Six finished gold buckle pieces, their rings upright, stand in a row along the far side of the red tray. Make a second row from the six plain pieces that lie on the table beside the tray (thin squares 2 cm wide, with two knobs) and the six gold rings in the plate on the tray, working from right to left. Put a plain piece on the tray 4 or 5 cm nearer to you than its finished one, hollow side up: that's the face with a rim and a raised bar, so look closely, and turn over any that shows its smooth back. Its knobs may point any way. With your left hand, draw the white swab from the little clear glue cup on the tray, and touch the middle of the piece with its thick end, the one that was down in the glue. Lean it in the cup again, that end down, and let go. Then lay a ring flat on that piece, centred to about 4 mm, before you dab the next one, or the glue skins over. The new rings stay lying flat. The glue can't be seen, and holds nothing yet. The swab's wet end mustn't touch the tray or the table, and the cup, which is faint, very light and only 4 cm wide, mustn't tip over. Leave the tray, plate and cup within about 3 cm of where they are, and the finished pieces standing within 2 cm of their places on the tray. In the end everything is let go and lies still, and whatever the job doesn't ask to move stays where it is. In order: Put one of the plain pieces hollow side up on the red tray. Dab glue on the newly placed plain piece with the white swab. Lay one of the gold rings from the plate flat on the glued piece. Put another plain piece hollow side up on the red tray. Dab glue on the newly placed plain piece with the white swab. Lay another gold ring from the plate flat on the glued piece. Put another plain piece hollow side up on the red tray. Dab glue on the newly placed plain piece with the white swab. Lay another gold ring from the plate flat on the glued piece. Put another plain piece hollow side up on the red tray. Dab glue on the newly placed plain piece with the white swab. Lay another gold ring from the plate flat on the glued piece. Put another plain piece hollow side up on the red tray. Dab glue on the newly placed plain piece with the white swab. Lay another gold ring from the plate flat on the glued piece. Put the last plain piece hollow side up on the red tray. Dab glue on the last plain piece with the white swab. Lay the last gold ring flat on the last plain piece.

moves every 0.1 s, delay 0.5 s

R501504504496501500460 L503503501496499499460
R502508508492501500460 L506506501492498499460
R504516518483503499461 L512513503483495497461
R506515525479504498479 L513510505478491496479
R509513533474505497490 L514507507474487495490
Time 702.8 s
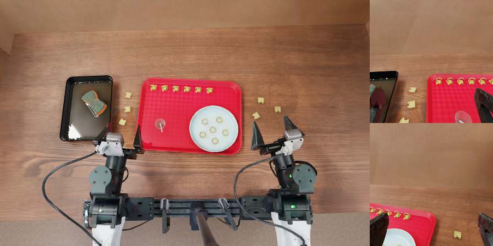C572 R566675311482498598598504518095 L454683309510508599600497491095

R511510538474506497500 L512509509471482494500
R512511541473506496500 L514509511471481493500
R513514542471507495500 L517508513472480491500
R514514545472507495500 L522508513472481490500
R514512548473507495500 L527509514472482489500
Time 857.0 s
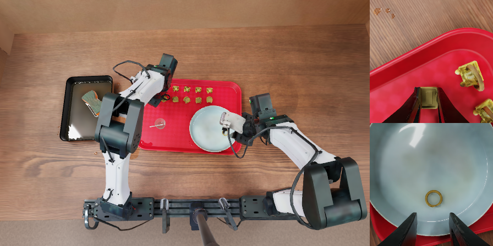C572 R543718314459589519530493595035 L468729353470594516551501586019

hold
hold
L500500501500500500517
L500500501500500500517
L500500501500500500510
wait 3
L500490504503500499500
L501481506505500499500
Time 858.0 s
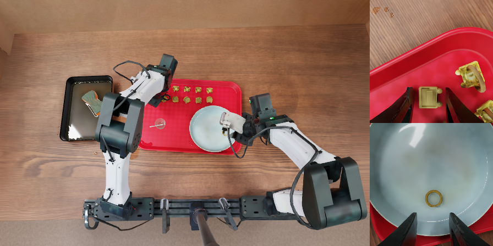C572 R543718314459589519530493595035 L468729353470594516551502586035

L500463503506501499500
L500445499508502498500
L501428493506515499500
L501422486503528501500
L501437477499539502500
L502456472497545503500
L503475469496549502500
L504484470497551501500
L504489470497552500500
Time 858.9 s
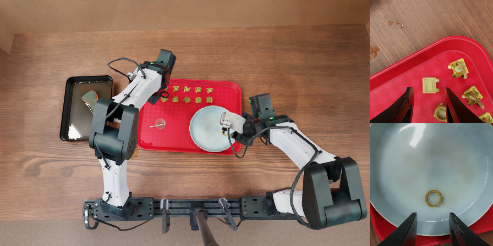C572 R543718314459589519530493595035 L468713352472593523558497582035

L504490470498552499500
L503491471499552499500
L505492470499553498500
L506493470500553498500
L508495470500554497500
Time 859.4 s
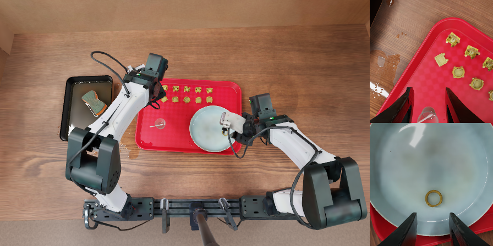C572 R543718314459589519530493595035 L468704341485594532592502538035

L509500470502554498500
L509505469503554499500
L508511470505552501500
L508513473507550502500
L507510478507540501500
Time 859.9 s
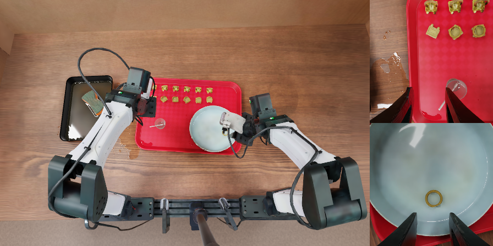C572 R543718314459589519530493595035 L467703330504595531598502480035

L506506483506532500500
L506499491505521498500
L505496495505513497500
L505493498504507496500
L504493497503504496500
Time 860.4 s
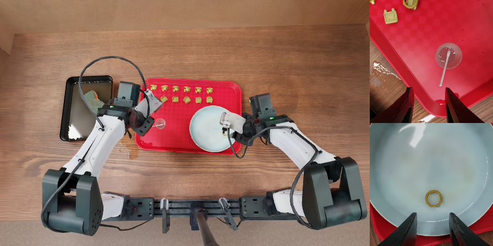C572 R543718314459589519530493595035 L467711319516596524571506429035

L504493497503503495500
L504493498503502495500
L504494498502502496500
L504497499
L502499499
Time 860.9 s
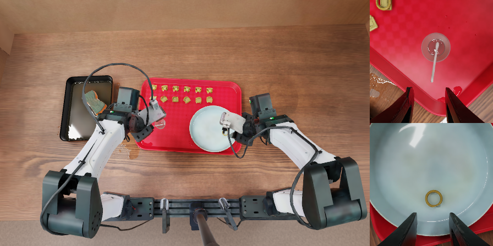C572 R543718314459589519530493595035 L468712317519595524558509419035

hold
hold
hold
L501507501499501500500
L502513503498503500500
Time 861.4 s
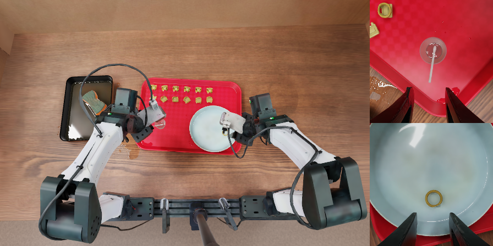C572 R543718314459589519530493595035 L469711317523594526557508418035

L504521504497506500500
L505529504494507500500
L505528502494507500500
L504524501495506500500
L503515501497504500500
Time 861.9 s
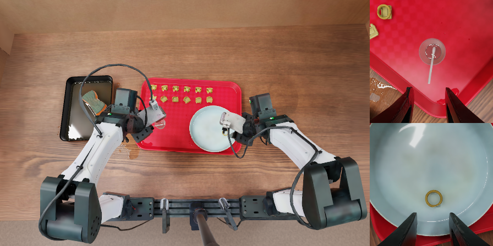C572 R543718314459589519530493595035 L469711318524593527556509418035

L502510499497503500500
L501507499498502501500
L501507499
L500507499
L500507499
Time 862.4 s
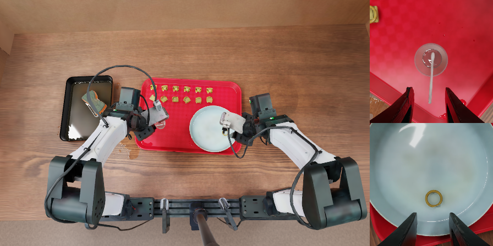C572 R543718314459589519530493595035 L471719319526594521550506414035

L500506499
L500503500
hold
hold
hold
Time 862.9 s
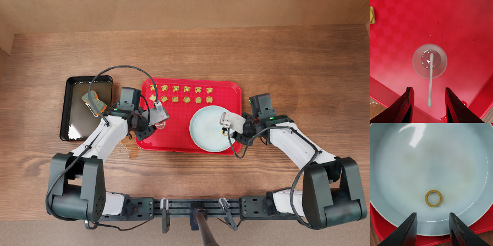C572 R543718314459589519530493595035 L471720319526594520549505413035

L500500501500500500466
L500500501500500500466
L500499501500500500488
hold
hold
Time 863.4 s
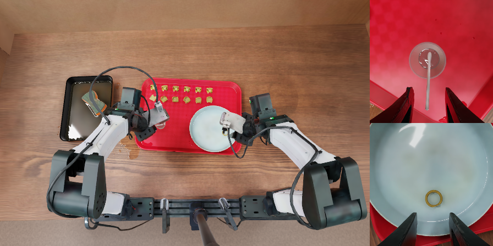C572 R543718314459589519530493595035 L471720319526595519549504413035

hold
L501490504504500499499
L501480507507500498499
L501461504511500498499
L501442501514500497499
L497440514505499494499
L494446529495499491499
L486469555493500493499
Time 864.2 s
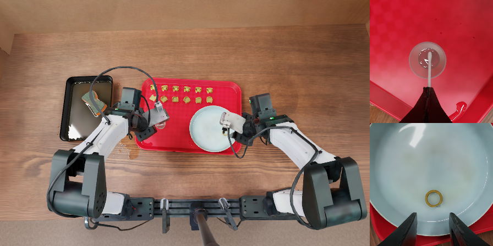C572 R543718314459589519530493595035 L471720319526595519549504413002

L482490568495502496499
L483518563499503499499
L485535552502503501499
L490535533502503501499
L493527521
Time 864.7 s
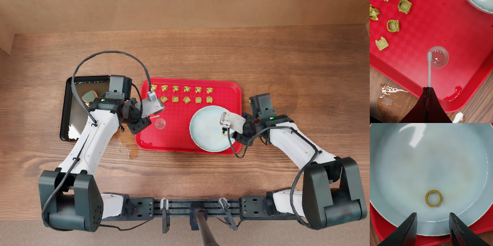C572 R543718314459589519530493595035 L467701326530594519551501414002

L495511512
L497500509503500500499
L498495507503500500499
L498495506
L498495506
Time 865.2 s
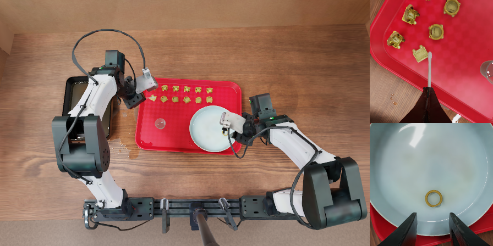C572 R543718314459589519530493595035 L462715345530594515549498413002

L498495506
L498496505
L498497503
L499498501
hold
hold
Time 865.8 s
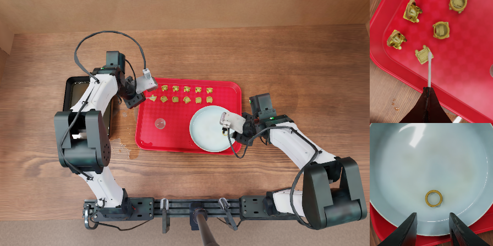C572 R543718314459589519530493595035 L461716347530594516548500412002

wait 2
L500505501499499500499
L499510501499499501499
L498514501498500502499
L497517498496500502499
L497518498496499502499
L497515499497500502499
L498511499
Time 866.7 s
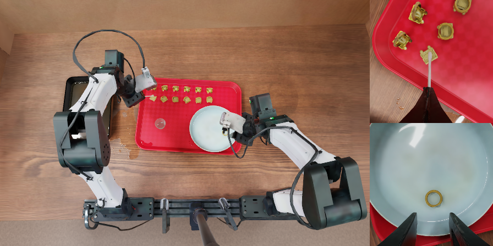C572 R543718314459589519530493595035 L461715348530594518548502413002

L498509498
L498507498
L499506499
L499506498
L499506499
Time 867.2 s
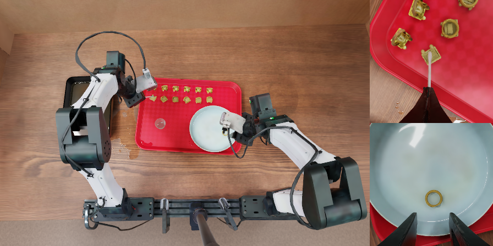C572 R543718314459589519530493595035 L460719348528594516548500413002

L499505498
L499504499
L499504499
L499506498
L499508497498499501499
L499508497
L499507497
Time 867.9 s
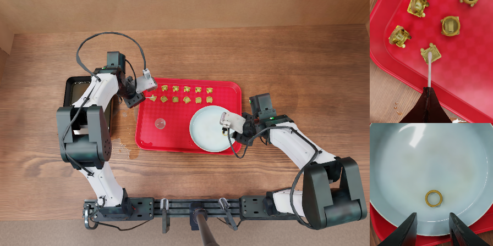C572 R543718314459589519530493595035 L460720348528595516548500412002

L499507497
L499507497
L499507497
L499507497
L499507497
L499507497
R496507502498500502500 L500498499500500501499
R493515503496500504500 L500488501503500500499
R490521503494499506500 L500469502507500500499
R488521502493499508500 L500449503511499499499
R488516501494500508500 L502429495508499499499
R489511501495500508500 L504416487504498498499
R492503501497501506500 L511418475500497499499
R494500500498501505500 L519426463498495501499
R496500500498501503500 L525457447498493505499
R496500500498501502500 L529483440500492508499
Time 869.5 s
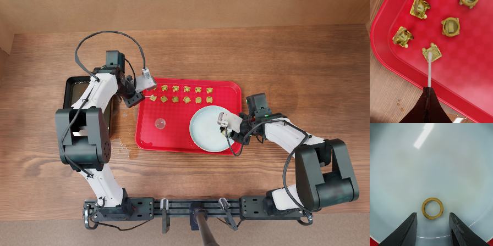C572 R541727316455588514529499596035 L460714347527595517548502413002

R497500500498501502500 L522520443499491508499
R497500500498501502500 L513546454499490507499
R497500500 L505546467499491506499
R498500500 L502534472498493505499
L501511484501495502499
